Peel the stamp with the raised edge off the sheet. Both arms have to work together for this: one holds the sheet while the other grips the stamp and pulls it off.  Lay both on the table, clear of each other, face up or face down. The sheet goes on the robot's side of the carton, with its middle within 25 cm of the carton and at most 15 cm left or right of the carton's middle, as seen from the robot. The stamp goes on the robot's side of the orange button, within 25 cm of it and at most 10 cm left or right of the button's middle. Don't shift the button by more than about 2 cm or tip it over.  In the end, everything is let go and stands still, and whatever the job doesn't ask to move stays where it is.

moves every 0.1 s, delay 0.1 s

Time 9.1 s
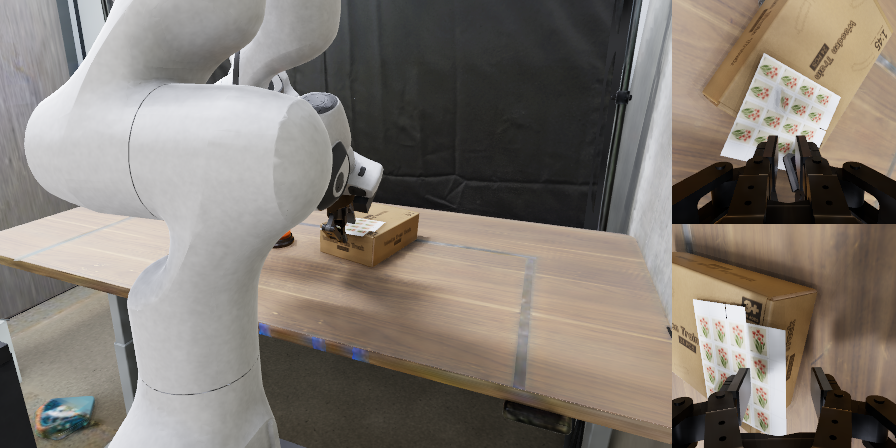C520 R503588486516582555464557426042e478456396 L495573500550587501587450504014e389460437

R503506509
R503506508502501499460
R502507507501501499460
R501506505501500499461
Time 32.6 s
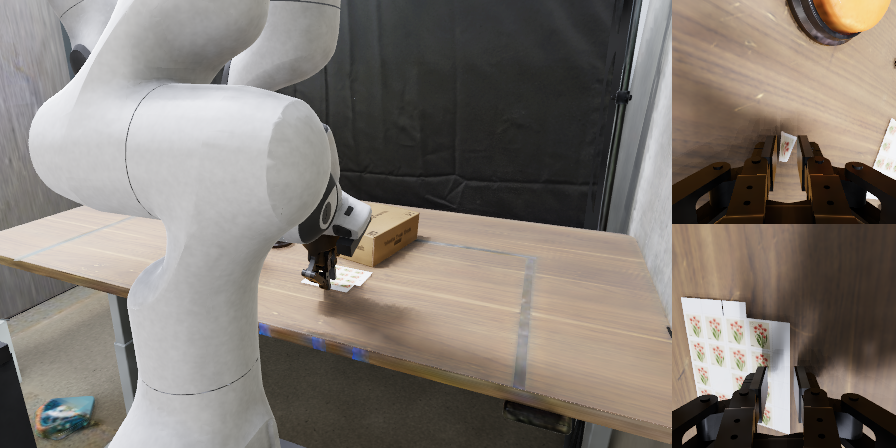C520 R493604459509591540459540418020e480456396 L447604491558581501581442501013e369462452

R501498500 L501499499500500500493
R501498501
R500498501
R500498501
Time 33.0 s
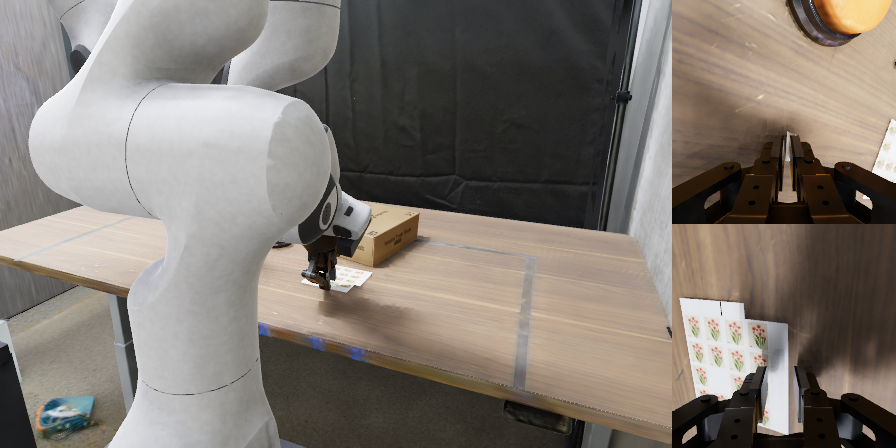C520 R493604459509591540460540418020e480456396 L447604491558581501581442502006e369462452

R500498501
hold
hold
hold
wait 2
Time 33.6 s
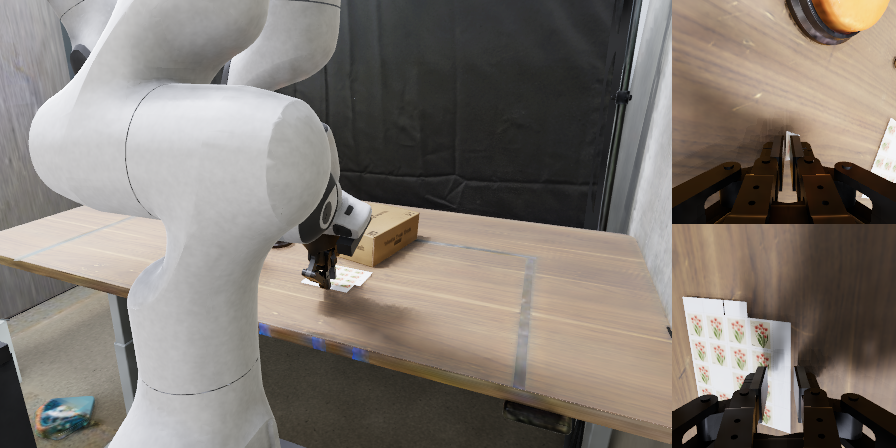C520 R493604459509591541460541418020e480456395 L447604491558581501581442501006e369462452

hold
hold
hold
hold
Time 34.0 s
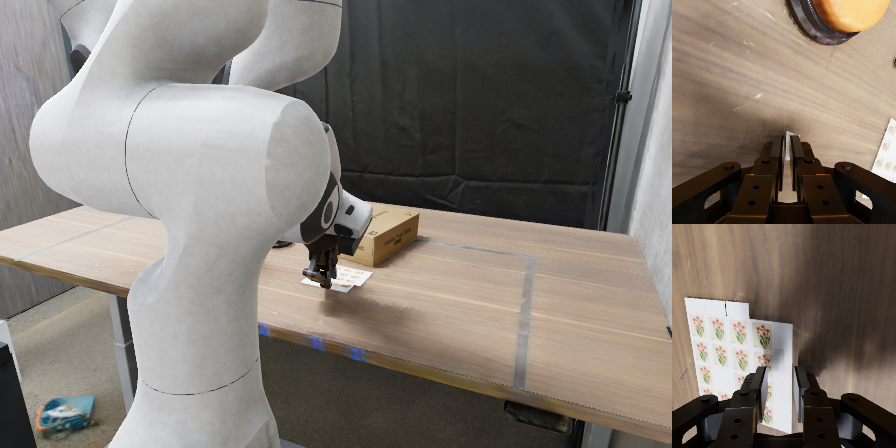C520 R493604459509591541460541418020e480456395 L447604491558581501581442501006e369462452

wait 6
L500499499500500500514
L499499499500500500508
L499499500500500500505
hold
